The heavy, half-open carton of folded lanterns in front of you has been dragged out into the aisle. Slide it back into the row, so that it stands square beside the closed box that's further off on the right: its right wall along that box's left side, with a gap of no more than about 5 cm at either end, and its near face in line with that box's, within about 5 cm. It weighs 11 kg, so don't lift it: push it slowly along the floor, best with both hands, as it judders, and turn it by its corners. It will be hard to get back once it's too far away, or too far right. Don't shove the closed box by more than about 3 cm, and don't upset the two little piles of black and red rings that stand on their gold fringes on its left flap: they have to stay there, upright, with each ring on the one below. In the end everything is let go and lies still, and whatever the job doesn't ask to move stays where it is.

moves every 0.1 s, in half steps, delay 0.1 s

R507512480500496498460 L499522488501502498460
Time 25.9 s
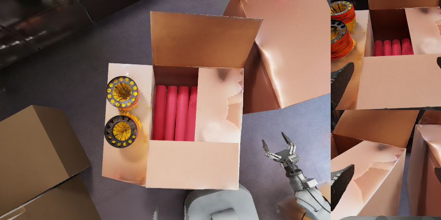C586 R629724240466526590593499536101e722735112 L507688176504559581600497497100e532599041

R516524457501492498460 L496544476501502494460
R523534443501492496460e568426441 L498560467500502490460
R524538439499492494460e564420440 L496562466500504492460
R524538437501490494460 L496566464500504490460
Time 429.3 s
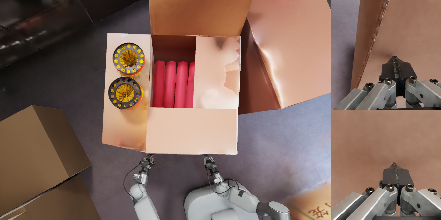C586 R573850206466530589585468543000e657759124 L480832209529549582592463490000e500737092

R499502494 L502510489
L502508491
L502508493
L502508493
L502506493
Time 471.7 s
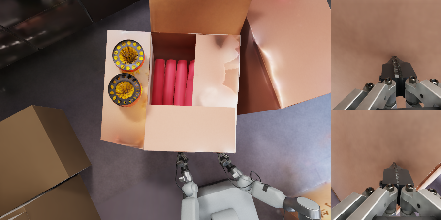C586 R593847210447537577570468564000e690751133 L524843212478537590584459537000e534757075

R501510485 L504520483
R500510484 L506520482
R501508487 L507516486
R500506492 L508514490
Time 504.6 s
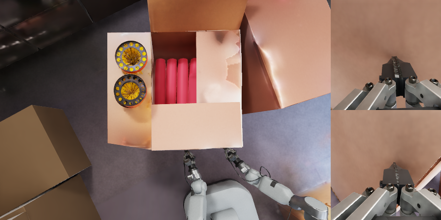C586 R604847217443537573566468568000e696748134 L536845214473537589581459542000e540759080

R499508488 L497512488
R499508488 L497512488
R498506490 L498508490
R501504494 L497504495
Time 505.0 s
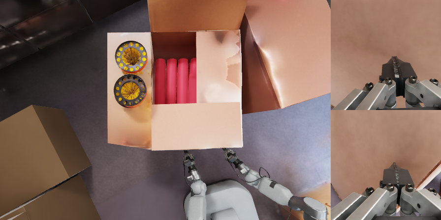C586 R604848215443537573566468568000e696748133 L536847212473538589581460542000e541759079

hold
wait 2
R499496504 L495496505
R499492513 L491492514
R502490518 L496486519
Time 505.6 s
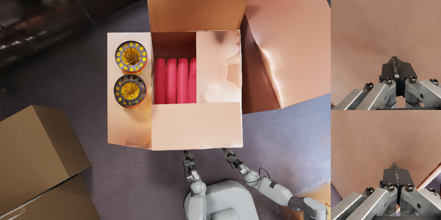C586 R604848215443537573566468568000e696748133 L535847212473538589581459542000e540759079

R507490521500502500500 L503480520499500502500
R511492522 L510480518
R509490520 L513480520
R522482540504506501500 L516476523504502499500
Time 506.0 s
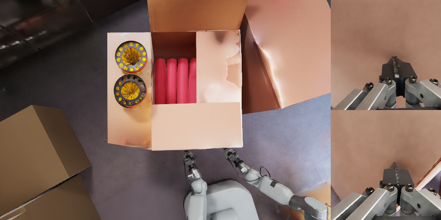C586 R605847218443538573566468568000e696748134 L536844216472539588581461543000e540759080

R534476556508512500500 L519470526508504498500
R545468576510514500500 L527460537512506497500
R558458595512518499500 L536448547514506497500
R561456601512518499500 L536444549514506499500
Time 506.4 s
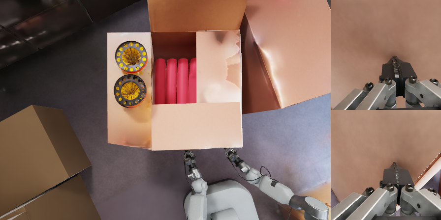C586 R605847218443537573566468568000e697748134 L536844216472538588581460543000e540759080

R564454604512520499500 L539442550514508499500
R568454605512520499500e508492508 L541442552514508499500
R571454607512518499500e509492510 L545442551514508499500
R574454610512520499500 L547442552514506499500
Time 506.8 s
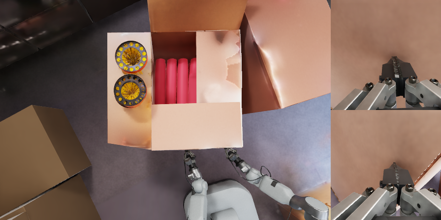C586 R606847219443538573566467568000e697748134 L537844216472538588581460543000e540759081

R569454609513518501500 L544444553514506499500
R500500500500500500500 L500500500500500500500
R500500500500500500500
R496492511 L494494501
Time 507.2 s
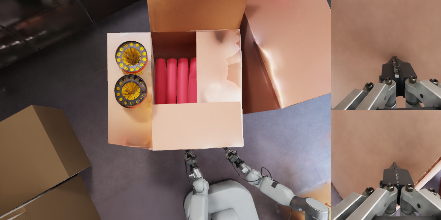C586 R606847217442537573566468568000e697748133 L537844216471538588580459544000e541759081

R499498506 L494494501
L497496503
L499496502
L497496503
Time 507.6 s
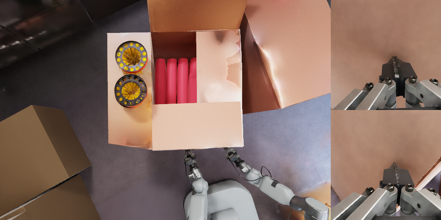C586 R606847218443537573566468568000e697748133 L537843216472538588581459543000e541759080

L497496503
R499502494 L497504495
R499506488 L496508491
R498508484 L497512486
R499508486 L498516484
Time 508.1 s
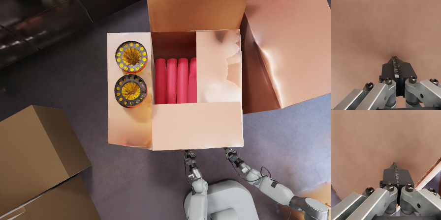C586 R606848216443537573566468568000e697748132 L536844215472537588581459543000e541759080

R497506488 L499514486
R497506488 L499514486
R497506486 L501512487
R500506490 L502512489
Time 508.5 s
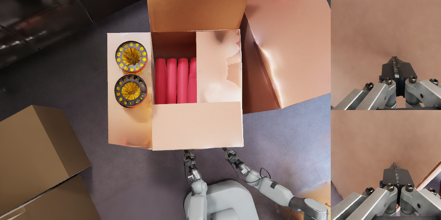C586 R605849214443537573566468568000e696749131 L536846213472537588581459543000e541759080

R501504494 L502508493
L503504495
L503504497
L501502498
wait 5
R498492517 L500498508
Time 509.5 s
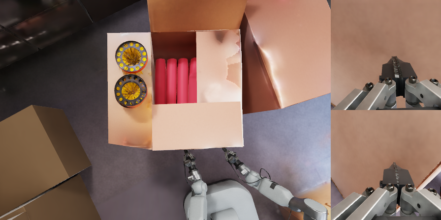C586 R605849213443537573566468568000e696749132 L536847212472538588581459543000e541759080

R496484534 L498496517
R501482539 L503488522
R507484531 L509484520499502502500
R511492520 L515480519
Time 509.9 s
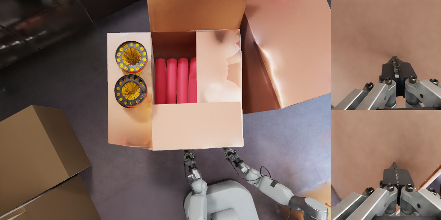C586 R605847218442537573566468568000e696748133 L536845215472539588581460543000e541759081

R511492522 L513478520
R522482542502506500500 L513476521506502499500
R537476559506512499500 L519470528510504498500
R550466579510516500500 L525458537512506499500
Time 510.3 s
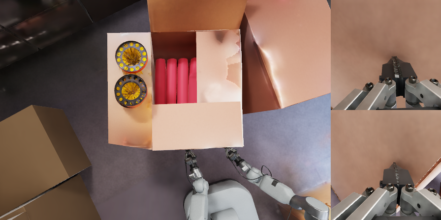C586 R605847219442538572565468569000e697748134 L538844216472539588581460543000e541759081

R562458598512520499500 L534446547514506499500
R563456602514520499500 L534444549514506499500
R566452606514520499500 L537440551514508499500e497498521
R571452608512520499500 L539442552514508499500e497498523
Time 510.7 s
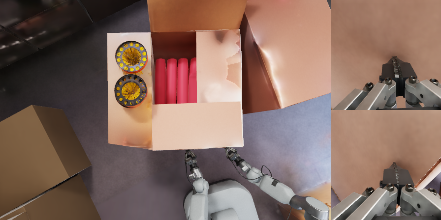C586 R605847219442538572565468569000e697747134 L538844216472539588580460544000e541759081

R574454610512520499500e508492508 L544442553514508499500
R576452611512520499500e509492510 L546442555514506499500
R574452610513520501500 L542442554514506499500
R500500500500500500500 L500500500500500500500
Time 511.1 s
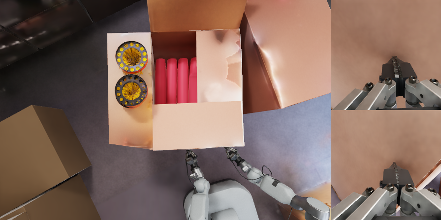C586 R607847220442538572565468569000e698747133 L539844216471539588580459544000e541759082

R500500500500500500500
R499496506 L494494501
R502496508 L494494501
R499496506 L497496503
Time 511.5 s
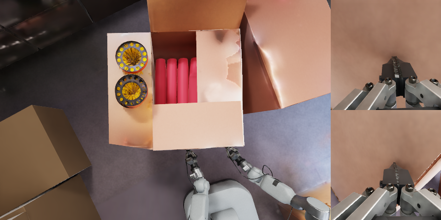C586 R607847220442537572565468569000e698747134 L539843216472538588580459543000e541759082

R499496506 L497498503
R501496506 L497498503
R500500498 L497504495
R499504494 L496508491
R498506490 L497512486
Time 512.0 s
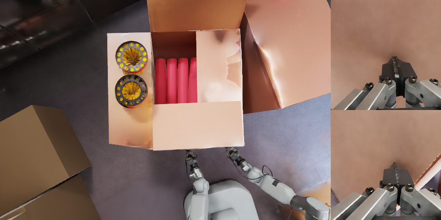C586 R607847220442537573566468568000e697748133 L538844216472538588580459543000e541759081

R499506488 L499514486
R499508486 L499512488
R499508486 L499512488
R497508486 L499512488
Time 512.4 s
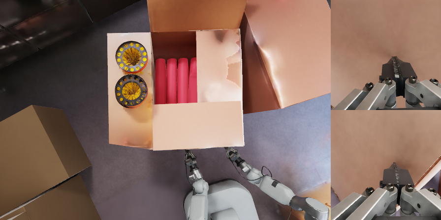C586 R607848217442537573566468568000e697748132 L538846214472538588580459543000e541759081

R500506492 L500510490
R499502494 L501506496
hold
hold
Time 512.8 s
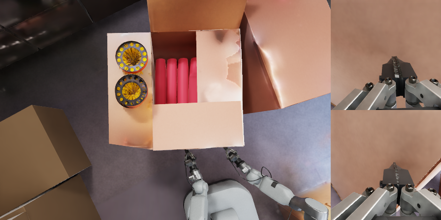C586 R607848217443537573566468568000e697748132 L538847212472538588580459543000e541759081

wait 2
R497498505 L498496509
R493494512 L494492516
R498490519 L499486521
R503488522 L507482519499502502500
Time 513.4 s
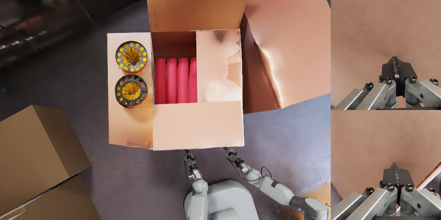C586 R606848217442538573565468569000e697748132 L537846214472538588580459544000e541759081

R509490522 L512480518
R511490522 L512480518
R524484540502506500500 L515478521504502501500
R534476558506510501500 L521468528510504500500
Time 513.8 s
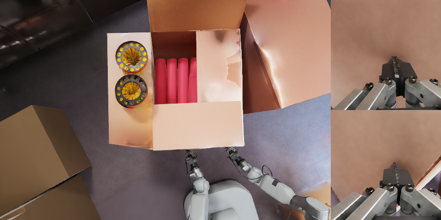C586 R607847220442538572565468569000e697748133 L538844216471539588581460544000e541759082

R545466576510514500500 L527458537512506497500
R558458595512518499500 L536446547514508497500
R561456599512518499500 L538444548514508497500
R564454604512520499500 L539440550514508499500
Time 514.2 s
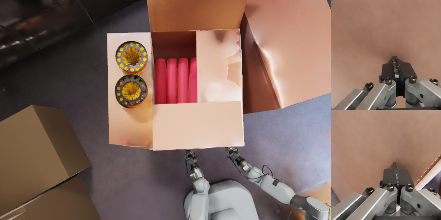C586 R607847220442538572565468569000e697747133 L538844216471538588580460544000e541759082

R566454606512520499500e506492509 L541440552514508499500
R569452607512518499500e506492509 L546442553514508499500
R572452610513520501500 L548442554514506499500
R500500500500500500500 L500500500500500500500
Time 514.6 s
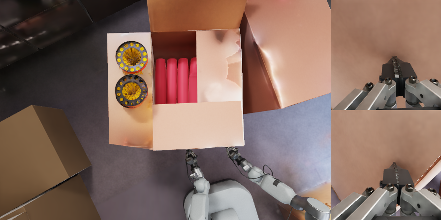C586 R607847220441538571564468570000e698748133 L539844216470538587580460545000e541759082

L500500500500500500500
R499496504 L503494505
R499496504 L503494505
R499496504 L503494505
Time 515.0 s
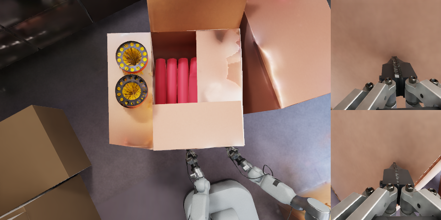C586 R607847220442538572564467569000e698748132 L539844216471538588580459545000e542759082

R499496504 L503494505
R499496504 L503494505
R498500499 L502500500
R498504492 L502506493
R497506488 L502510489
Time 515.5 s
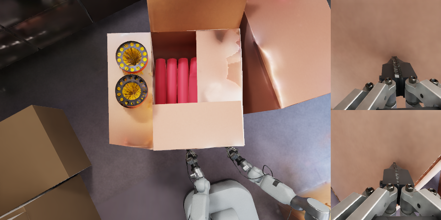C586 R607847220442537572565467569000e698748132 L539843216471537588580459544000e542759082

R501510485 L499514486
R501510485 L496516482
R501512485 L496516482
R498512484 L496516482
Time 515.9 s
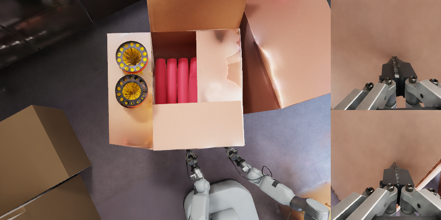C586 R607848218442537573565467569000e697749131 L539845215471537588580459544000e542759082

R501510485 L497514486
R500506490 L498512490
R501504494 L499508494
R501504496 L499506494
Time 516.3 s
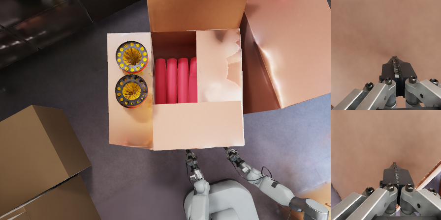C586 R607848217442537573565467569000e697749131 L539846214471537588580459544000e543759082

R501504496 L497504495
R501504496 L497504495
R501504496 L497504497
hold
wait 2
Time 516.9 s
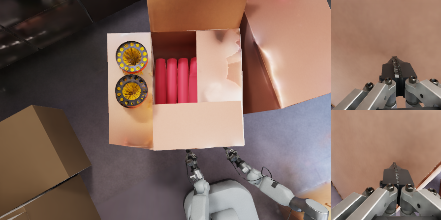C586 R607849216442538572565467569000e697749130 L539847213471538588580459544000e542759081

hold
L499500496
R499500496 L500500492
R500498490 L474498486
R499494486 L449494483500502502500
R497492497499500502500 L431494494499502502500
R496492509 L436494507
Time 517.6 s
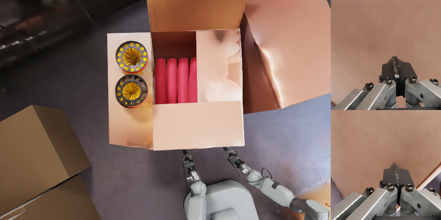C586 R606849214442538572565468569000e698749130 L530847210471538588581460544000e538759079

R499492523 L466492522
R500492533 L488494528
R505492532 L508492525
R506490525 L513486520
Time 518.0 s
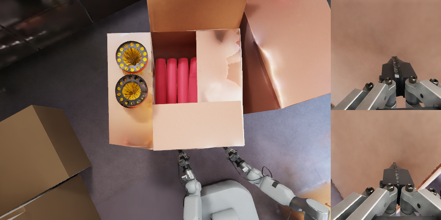C586 R606848217441538572565469570000e697748131 L525846213471538588581460544000e536758080

R509490522 L517482521
R512490524 L522480522
R521484538504506499500 L524476525504504499500
R529476553508512500500e500500498 L525472527508506498500
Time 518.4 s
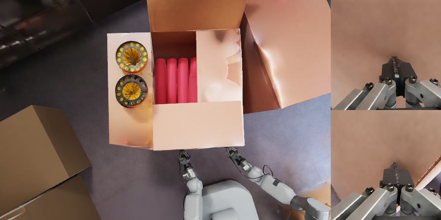C586 R607847220441538571565469570000e698748132 L527843216471538588580460544000e536758081

R539468571510514500500e500500502 L531464534510508498500
R550458589511518502500 L539452542512508497500
R553456592511518502500 L542450546512508497500
R556454596511518502500 L542448548512508499500
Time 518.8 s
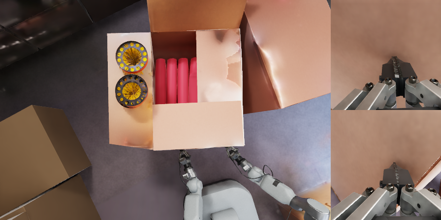C586 R607847220441538572564468570000e697748131 L527843216471538588580460544000e536758081

R561454599513518501500 L547448549512508499500
R566454604513518501500 L553448551514506497500
R569454607513518501500 L558448552514506497500
R574452612512518499500 L562448553514508497500
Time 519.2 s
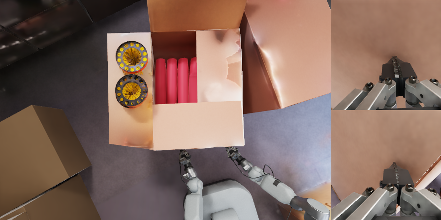C586 R607847220440537570563468571000e697748131 L527843216469538587580460546000e536758082

R579452615512518499500 L567448556512508497500
R579452615512520499500 L567448556512510497500
R579452615513522501500 L567448556514512497500
R574452612513522501500 L562448555514512497500
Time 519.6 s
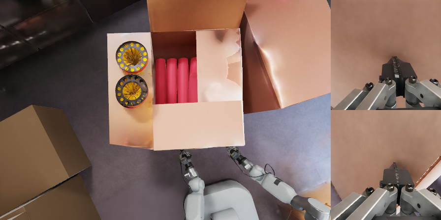C586 R608847221438537569562469572000e698748132 L528843217468538587579460547000e537758082

R500500500500500500500 L500500500500500500500
L500500500500500500500
R499496504 L497494503
R499496504 L497496503
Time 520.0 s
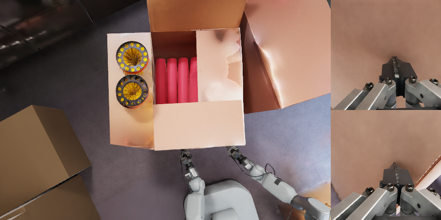C586 R608847221438537569562468572000e698748132 L528843217468538587579460546000e537758082

R499496506 L497496503
R499496506 L499496502
R501496506 L499496502
R500500498 L499502496
R499504494 L498508490
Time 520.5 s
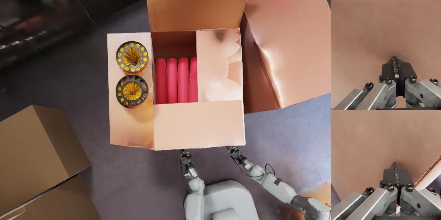C586 R608847221439537570563468571000e698748132 L528843217469538587579460546000e537758082

R498506490 L497512486
R499508488 L500516484
R499508486 L501514487
R499508486 L501512487
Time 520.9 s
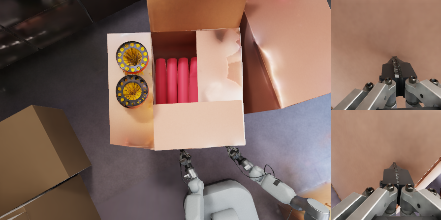C586 R608848220439537570563468571000e697748131 L527844215469537587579460546000e537758081

R497506488 L503512487
R498506492 L504510489
R499502494 L503508495
L504504499
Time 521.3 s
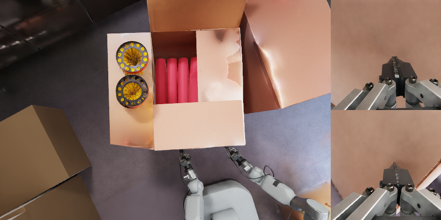C586 R608849218439537570563468571000e697749130 L527846213469538587579460546000e538758081

L504502499
L504500501
L504500501
hold
hold
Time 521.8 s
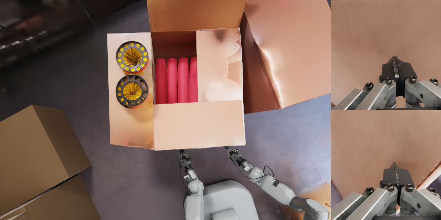C586 R608849218439537570563468571000e697749130 L527846213469538587579460546000e538758081

hold
R498496509 L499498506
R495492515 L499496515
R499488521500504500500 L504490518498504500500
R506488523500508500500 L510488516498508500500
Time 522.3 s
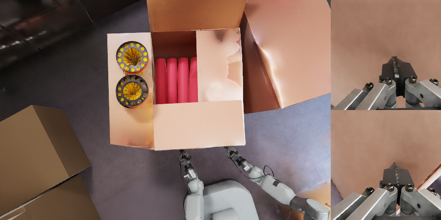C586 R608848219440538570563468571000e697749131 L528846214469538587579460546000e538758082

R507488521 L510482518
R507488521 L510482518
R517482537504504501500 L517478521504502499500
R525474554506508501500 L521472526508504498500
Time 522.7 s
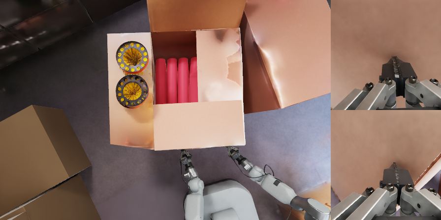C586 R609847221441538572564468570000e698748131 L529844217471539587580460544000e536758082

R535464570509512502500 L529460534510506498500
R546456588513516501500 L535450545514508499500
R548454591513518501500 L538448546514508499500
R551450595513518501500 L540446548514508499500
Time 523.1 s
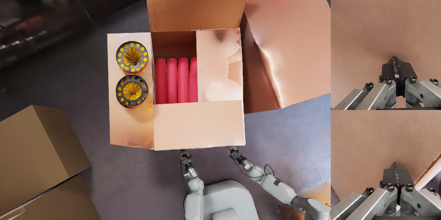C586 R609847221441538571564468570000e698748131 L529844217471539588580460544000e537758082

R555450600513518501500 L545446549514508499500
R560450603513516501500e503494512 L549446552514506497500
R564450606513516501500e505492513 L554446553514506497500
R570450611513518503500 L558446554514506499500
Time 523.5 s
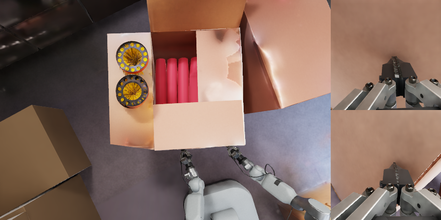C586 R609847222440538570562468571000e698748131 L529844217470538587579459545000e537758082

R567450609511518504500 L556446554512508499500
R500500500500500500500 L500500500500500500500
R500500500500500500500
R499496504 L497494503
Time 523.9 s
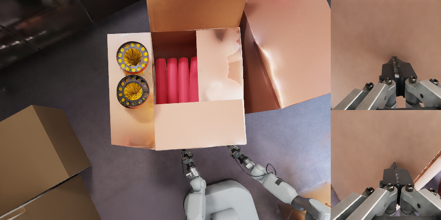C586 R611847222440538570562468571000e699748131 L530844217468538587579460547000e539759083

R499496504 L497494503
R499496504 L497494503
R499496504 L497496503
R499496504 L497496503
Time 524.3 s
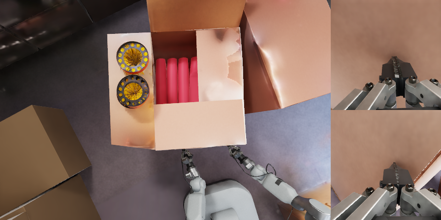C586 R611847222440538570563468571000e699748131 L530844217469538587579459546000e538758083

R499496504 L497496503
R499496504 L497496503
R500502498 L497502495
R498504492 L495508489
R497508488 L497512486
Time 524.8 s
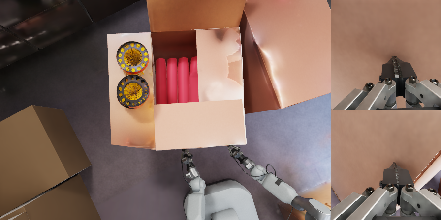C586 R611847222440537571563468570000e698748131 L530843217470537588579459545000e538758082

R499510486 L498518482
R499510486 L502522481
R498510484 L501522479
R498512482 L504522481
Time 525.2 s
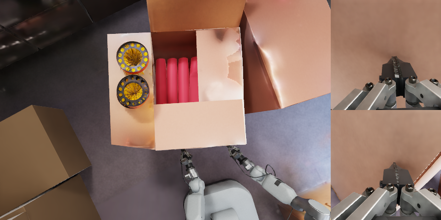C586 R611848220440537571564468570000e698749130 L529844215469537588579459545000e539759082

R499510486 L505518485
R500508492 L505516488
R499504494 L506512490
R499504494 L504510493
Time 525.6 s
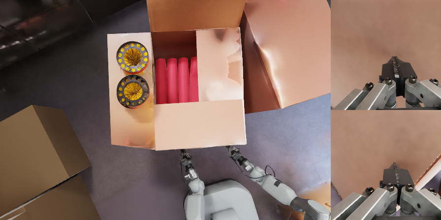C586 R611848219440537571564468570000e698749129 L529846214469537588579459545000e539759082

R497504495 L504510493
R497504495 L504510493
R499504496 L504508493
L505506495
L504504499
